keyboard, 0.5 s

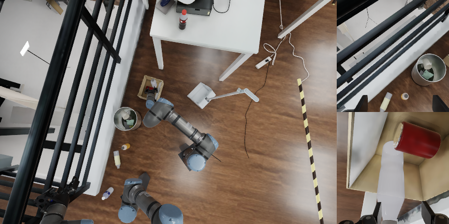R -177 1633 427, -3 69 72, -100 4 -8, 57. L -530 862 -288, -28 87 40, 81 0 58, 88. Camera 1837, 0 99 10, 100 0 0

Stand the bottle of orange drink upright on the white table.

R> a28 r53 s70 k6 q10 l3
